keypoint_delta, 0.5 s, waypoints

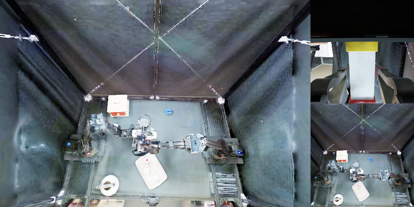R -42 952 283, 11 71 69, -99 5 11, 53. L -34 1084 242, 98 10 -15, 15 0 99, 43. Camera 1144, 2 90 44, 100 -2 0

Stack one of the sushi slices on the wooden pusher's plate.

R495494592490555424480551419 L500500500493500458506500542
